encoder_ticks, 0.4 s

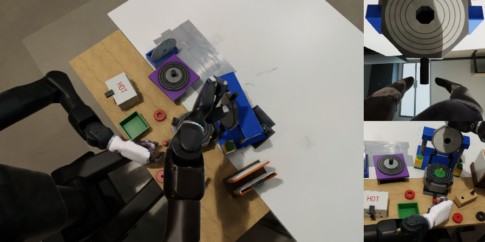R joints -96 -35 86 13 -63 -4 19, 630 -42 294, 80 -14 -58, 17 99 -1, 27, tips -19 83 181, -20 129 191, -27 87 128, -44 92 126, -64 97 121. L joints -40 29 -72 -20 113 -4 -27, 397 -14 43, 86 -1 -51, 1 -100 2, 31, tips -2 101 164, -4 155 169, 13 111 115, 30 104 112, 46 110 111. Camera 399 -187 917, 13 24 -96, 85 -52 -1
958,1649,3026,2196,1329,1998,2260,27,-19,83,181,-20,129,191,-27,87,128,-44,92,126,-64,97,121,1595,2374,1234,1816,3337,1999,1744,31,-2,101,164,-4,155,169,13,111,115,30,104,112,46,110,111

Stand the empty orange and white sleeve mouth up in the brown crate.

955,1650,3027,2196,1331,1999,2262,34,-19,83,181,-20,129,191,-27,87,128,-44,92,126,-64,97,121,1587,2377,1213,1809,3343,2008,1718,36,-2,102,163,-4,155,169,13,111,115,30,104,112,46,110,111
